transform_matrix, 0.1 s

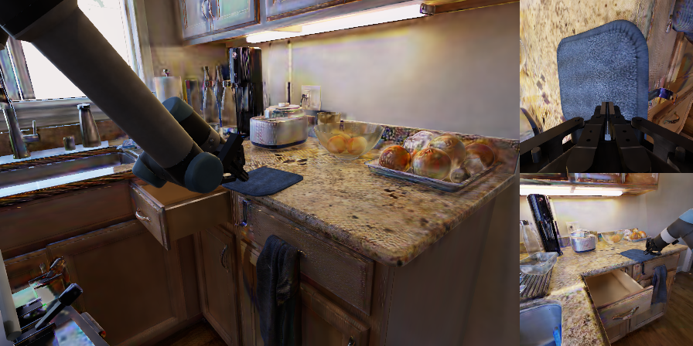R 683 99 37, 70 -3 -71, -71 3 -70, 1. Camera 94 -483 316, 71 63 -31, 65 -76 -4
matrix: -0.044 -0.711 0.702 0.683 -0.999 0.030 -0.032 0.099 0.002 -0.702 -0.712 0.037; gripper: 0.001

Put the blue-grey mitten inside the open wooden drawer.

matrix: -0.045 -0.457 0.888 0.635 -0.999 0.019 -0.040 0.096 0.002 -0.889 -0.457 0.032; gripper: 0.041
